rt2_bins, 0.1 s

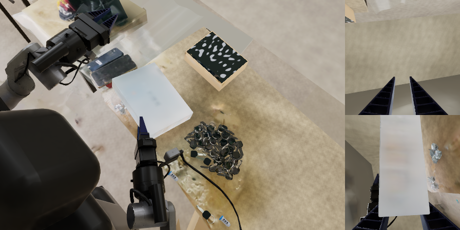R 295 81 116, 59 79 -16, -28 1 -96, 46. L 446 381 243, 95 20 -24, -18 98 10, 29. Camera 173 -202 958, 24 26 -94, 74 -67 0

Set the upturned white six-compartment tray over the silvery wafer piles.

0 126 128 126 128 128 128 254 128 128 128 128 128 128 182
